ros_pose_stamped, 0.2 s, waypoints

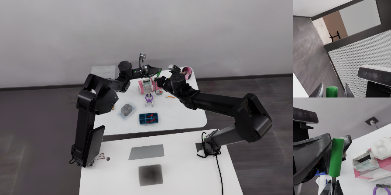R 354 -79 222, 77 48 -42, 3 -68 -73, 4. L 401 -94 237, 6 -100 5, -36 3 93, 22. Camera -115 12 931, 46 -3 -89, -10 -100 -2
right_pose: {position: {x: 0.3542, y: -0.0788, z: 0.2219}, orientation: {x: -0.826, y: 0.159, z: -0.398, w: 0.365}}
right_gripper: {position: 0.0038}
left_pose: {position: {x: 0.4006, y: -0.0943, z: 0.2371}, orientation: {x: 0.680, y: -0.104, z: 0.152, w: 0.709}}
left_gripper: {position: 0.0224}

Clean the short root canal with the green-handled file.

right_pose: {position: {x: 0.3534, y: -0.0778, z: 0.2187}, orientation: {x: -0.834, y: 0.137, z: -0.399, w: 0.356}}
right_gripper: {position: 0.0000}
left_pose: {position: {x: 0.3940, y: -0.0311, z: 0.2298}, orientation: {x: 0.683, y: -0.142, z: 0.176, w: 0.695}}
left_gripper: {position: 0.0288}
